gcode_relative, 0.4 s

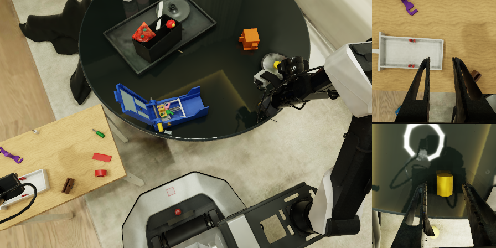R 355 -414 28, 32 9 -94, 28 -96 0, 35. L 389 355 155, 58 3 -81, 6 -100 1, 25. Camera 157 -33 742, 31 -13 -94, -39 -92 0

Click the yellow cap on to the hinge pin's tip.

T1 G91 G1 X3.5 Y0.9 Z-9.0 A-0.4 B-0.2 C-0.6 S34.9
T2 G91 G1 X0.0 Y0.0 Z0.0 A0.0 B0.0 C0.0 S25.2
